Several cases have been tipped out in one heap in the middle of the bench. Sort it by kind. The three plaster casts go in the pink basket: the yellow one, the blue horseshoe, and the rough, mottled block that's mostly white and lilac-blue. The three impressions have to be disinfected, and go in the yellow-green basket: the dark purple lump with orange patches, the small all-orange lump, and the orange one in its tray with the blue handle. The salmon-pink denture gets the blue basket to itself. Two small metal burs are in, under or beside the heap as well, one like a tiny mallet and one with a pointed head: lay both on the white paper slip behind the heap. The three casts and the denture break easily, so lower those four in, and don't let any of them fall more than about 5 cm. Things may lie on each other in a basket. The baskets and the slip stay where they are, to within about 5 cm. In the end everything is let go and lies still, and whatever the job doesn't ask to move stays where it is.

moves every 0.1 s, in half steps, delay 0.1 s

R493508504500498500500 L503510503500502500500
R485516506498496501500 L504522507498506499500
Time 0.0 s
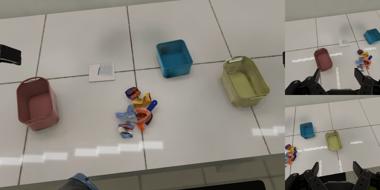C558 R589614341502589546600500496087 L411610346503588548600500494087

R465540516497486503500 L514552519495518497500
R444562524495476504500 L521580529493530496500
R417594538490458507500 L531620543486552494500
R395618546486442508500 L540652553481572491500
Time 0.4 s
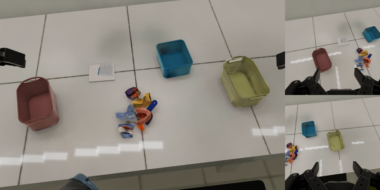C558 R585619343498590544600501503087 L413617348508589546599499486087

R378638553482424511500 L546678560474592491500
R366650556480412512500 L549694563471606487500
R362656557479404514500 L551702564470612488500
R359658558477398515500 L553704564469614486500
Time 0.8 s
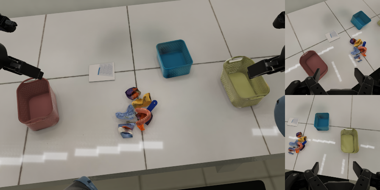C558 R570635350481592534594506534087 L418638356526592529586492450087

R360660558477400515500 L550688559473598487500
R360658558477404515500 L544668554478582489500
R374644554481420514500 L535632542483560492500
R385628549484434511500 L524600535490542494500
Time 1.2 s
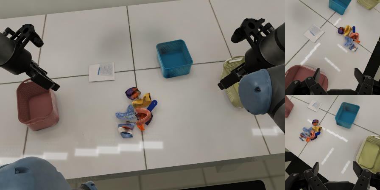C558 R553655357466593513572516568087 L424660362538592506560480422087

R411600539490452509500 L517564522493524498500
R431576530493468506500 L508538514498514499500
R456548521497480503500 L504518507498506501500
R472528512499488502500 L501508504
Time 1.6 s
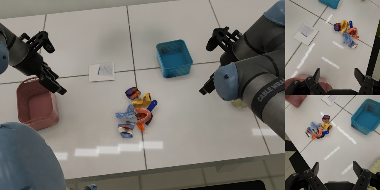C558 R543666361461592502557522579087 L425668365539592499551477417087

R486514508498494501500 L501502504
R491506505 L501500502
R495502504
hold
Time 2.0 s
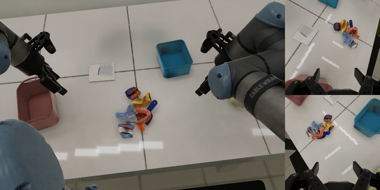C558 R541668362461592501555523580087 L426668365539592499551477417087

hold
hold
hold
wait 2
R490504503502502499483
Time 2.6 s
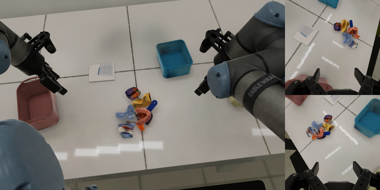C558 R541668362461592500555523580087 L426668365539592499551477417087

R481508505501502498483
R450522514500506494483
R422538520499510488490
R383556529496518478500
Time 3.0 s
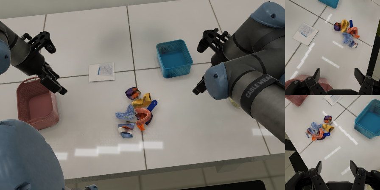C558 R537669363463593501556522580070 L426668365539592499551477417087

R353568537494524471500
R328576544494532462500
R312582549492536458500
R306586548494538456500
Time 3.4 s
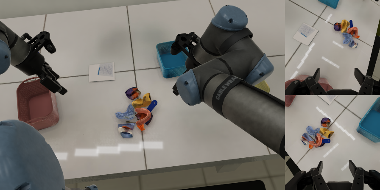C558 R520678368475597501567516573070 L426668365539592499551478417087

R302588549494538456500
R319582545495532460500
R335574540495528466500
R371558530497520476500
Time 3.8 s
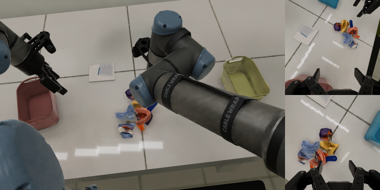C558 R497688374493600501579505561070 L426668365539592499551478417087

R403544523498514484500
R437530513499508490500
R463518508498504494500
R481510505
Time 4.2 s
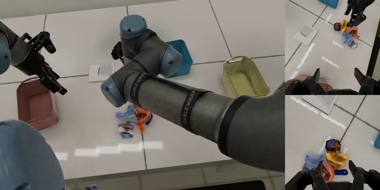C558 R486692376499600500582501557070 L426668365539592499551477417087

R490506503
R496502501
hold
hold
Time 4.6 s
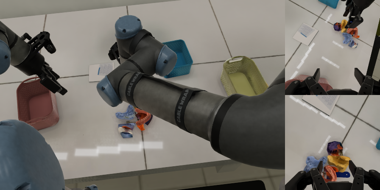C558 R485693377500600500582500557070 L426668365539592499551477417087

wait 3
R496504507
R490506517
R480524531
R472540541
R477560536
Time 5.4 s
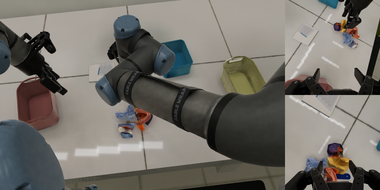C558 R483695379500600499582500557070 L426668365539592499551477417087

R481574528
R490572517
R494568510
R499558504
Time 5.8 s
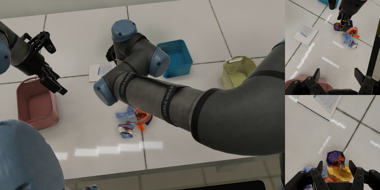C558 R481703382500600500582500557070 L426668365539592499551477417087

R501550502
R502536501
R502524501
R502514499
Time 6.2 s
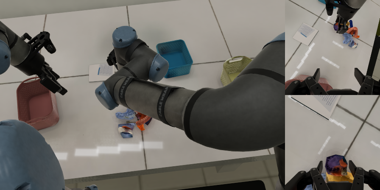C558 R480708382500600500582500557070 L426668365539592499551477417087

R502508499
R502504499
hold
hold
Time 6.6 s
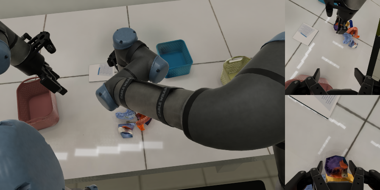C558 R481709382500600500582500557070 L426668365539592499551477417087

hold
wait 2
R500498500502500499460
R500498500502500499460
R500498500502500499460
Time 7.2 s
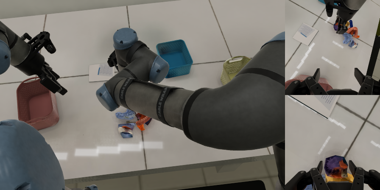C558 R481710382500600500582500557070 L426668365539592499551477417087

hold
R498488501500500500460
R498482501500500500460
R498462501500500500460
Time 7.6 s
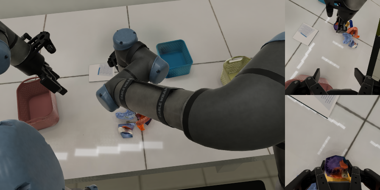C558 R481709382500600500582500557057 L426668365539592499551477417087

R498444501
R501412502
R504386501500498500490
R536378502500484500490
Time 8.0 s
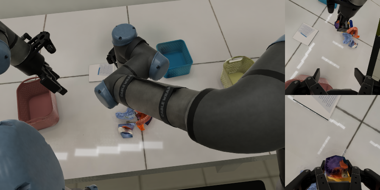C558 R481702382501600500582499557057 L426668365539592499551477417087

R569378503500468500490
R612398506500450500490
R644418509498434501490
R652440507498434501490
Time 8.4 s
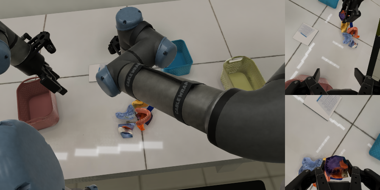C558 R490688383500600501573499568057 L426668365539592499551477417087

R650456508498438501490
R622470505498454501490
R596478502500468500490
R563488501500480500490
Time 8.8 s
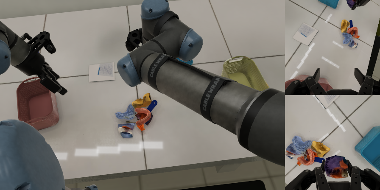C558 R506683384500600500555500584057 L426668365539592499551477417087

R537492500500488500490
R521496500
R511498501
R506500500
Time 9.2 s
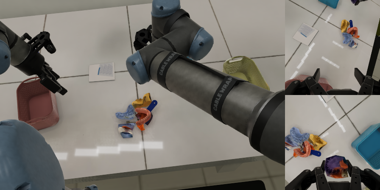C558 R511682384500600500551500586057 L426668365539592499551477417087

hold
hold
hold
hold
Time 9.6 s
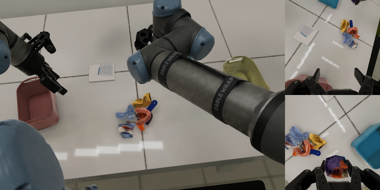C558 R511682384500600500550500586057 L426668365539592499551477417087

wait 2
R512498499 L509506495500498500495
R525498499 L518510489501496502495
R562494497498500501490 L542524474498488507495
R596490496496498501490 L567536458497478511490
R643486493492496500490 L599554439493462521500
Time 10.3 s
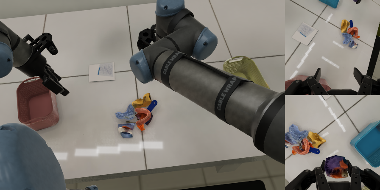C558 R516681384500600500550500586057 L429670363537593500554478419082

R680482491488494501490 L626568423489446528500
R707480490485492500490 L647578409487430535500
R723480487484490500490 L659584399485420542504
R731480485484490500490 L664588396485416544505
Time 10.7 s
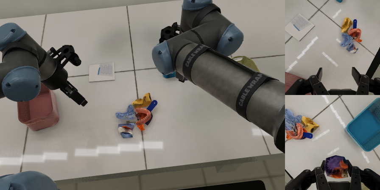C558 R538679383500600495548505588057 L444678354525597502573482435077

R735480486482490501490 L665588393485414544505
R737482485482490501490 L651580401490426538505
R737482487484490502490 L637572410493438533500
R719504488486492502490 L607558428494454524500
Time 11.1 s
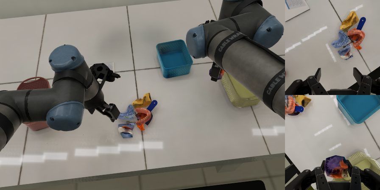C558 R562677381500599488545511589057 L461687344509600501591492460083

R703528489488492501490 L580544446496468516500
R653576490492494500490 L550530465496482509500
R609618494494496500490 L529518477499490504500
R563644497 L515510487
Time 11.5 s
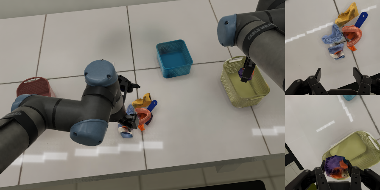C558 R586680380500599483542516589057 L472693337501600500597499475082

R535660498 L509506493
R518640499 L503502495
R508618500 L501502498
R504590499
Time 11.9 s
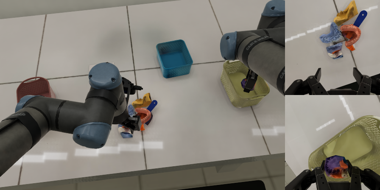C558 R592699380500598482541517590057 L473694336501600500597500477082

R502568499
R502544499
R502528499
R502516499
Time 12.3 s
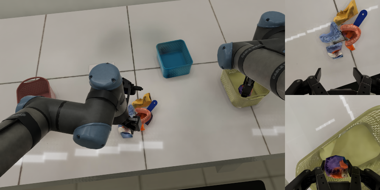C558 R593706380500598482541517590057 L473694335500600500597500477082

R500510500
R500506500
R501504502
hold
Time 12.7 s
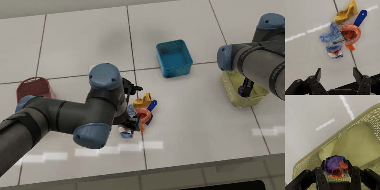C558 R593707380500598482541517590057 L473694335500600500597500476082

hold
hold
hold
hold
R500498500501500502514 L503504510498500501495
